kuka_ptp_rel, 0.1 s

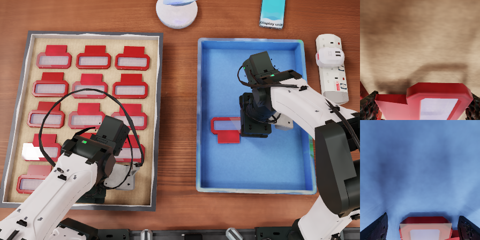R joints 16 107 60 -42 -8 107, 297 -147 17, -1 14 -99, -100 3 1, 61. L joints -22 73 34 -58 -19 70, 152 248 53, 0 34 -94, -100 3 2, 70. Camera 35 22 888, 30 0 -95, -1 -100 -1

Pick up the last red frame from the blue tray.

R: PTP_REL {A1 -0.05, A2 -0.04, A3 -0.06, A4 -0.02, A5 -0.11, A6 0.05}
R: GRIP(30.7)
L: PTP_REL {A1 0.17, A2 -0.09, A3 -0.03, A4 0.03, A5 0.07, A6 0.24}
L: GRIP(84.7)
